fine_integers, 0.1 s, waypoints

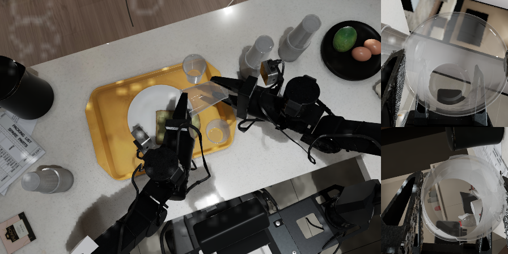R 388 -98 266, 72 65 -22, -29 0 -96, 51. L 381 -25 269, 81 -52 -27, 31 0 95, 65. Camera 239 30 865, 16 -7 -99, -40 -92 0
38803,-9796,26634,-15808,9007,-4552,5066,38055,-2462,26891,15709,10337,5788,6504

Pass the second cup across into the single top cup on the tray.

38812,-9924,26527,-15834,9075,-4548,7020,38157,-2379,26975,15730,10329,5741,6374
